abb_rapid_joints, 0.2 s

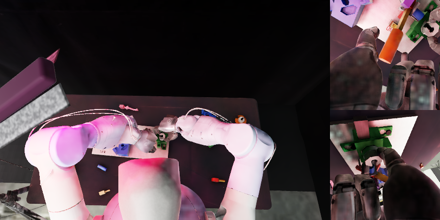R joints 113 -20 -59 87 -72 -20 9, 434 -32 68, -11 19 -98, -80 -60 -3, 29, tips -52 -70 199, -48 -108 200, -28 -74 101, -8 -76 93, 11 -84 84. L joints 134 -9 -66 101 -130 -35 13, 383 53 131, 38 3 -93, -28 -95 -15, 65, tips -56 58 198, -55 136 198, -28 79 96, -7 80 91, 12 87 82. Camera 74 -35 1201, 41 -1 -91, -3 -100 0
T_ROB_R: MoveAbsJ [112.7,-20.2,-58.9,87.1,-71.8,-19.6,9.5], vmax, fine, tool0;
T_ROB_R: g_MoveTo 29.3;
T_ROB_R: Set_thumb [-51.7,-69.7,199.2];
T_ROB_R: Set_index [-48.3,-107.9,199.5];
T_ROB_R: Set_middle [-28.2,-74.5,100.9];
T_ROB_R: Set_ring [-8.4,-76.0,92.7];
T_ROB_R: Set_little [11.2,-84.0,83.8];
T_ROB_L: MoveAbsJ [133.6,-9.4,-66.4,101.4,-129.6,-34.9,12.8], vmax, fine, tool0;
T_ROB_L: g_MoveTo 65.4;
T_ROB_L: Set_thumb [-56.2,58.1,197.7];
T_ROB_L: Set_index [-55.2,136.1,197.7];
T_ROB_L: Set_middle [-27.7,78.8,96.3];
T_ROB_L: Set_ring [-6.9,80.3,90.8];
T_ROB_L: Set_little [12.4,86.7,82.1];

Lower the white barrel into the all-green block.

T_ROB_R: MoveAbsJ [112.2,-20.0,-58.9,86.7,-71.9,-19.8,9.4], vmax, fine, tool0;
T_ROB_R: g_MoveTo 0.0;
T_ROB_R: Set_ring [-8.4,-75.9,92.8];
T_ROB_L: g_MoveTo 67.1;
T_ROB_L: Set_thumb [-56.0,58.7,197.7];
T_ROB_L: Set_index [-54.8,135.2,197.7];
